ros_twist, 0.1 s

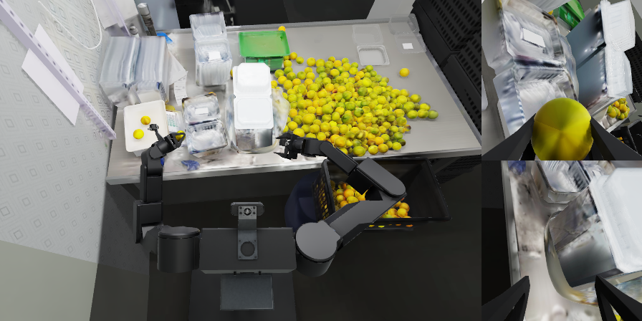R 478 -151 393, 38 74 -55, 90 -15 42, 62. L 519 283 405, 75 -58 -32, -18 -65 74, 43. Camera -123 24 1403, 46 -1 -89, 0 -100 1

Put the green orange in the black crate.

right_twist: {linear: {x: 0.037, y: -0.169, z: -0.054}, angular: {x: -0.91, y: 0.38, z: -0.26}}
right_gripper: {position: 0.062}
left_twist: {linear: {x: 0.066, y: 0.160, z: -0.004}, angular: {x: 0.89, y: 0.18, z: 0.28}}
left_gripper: {position: 0.038}
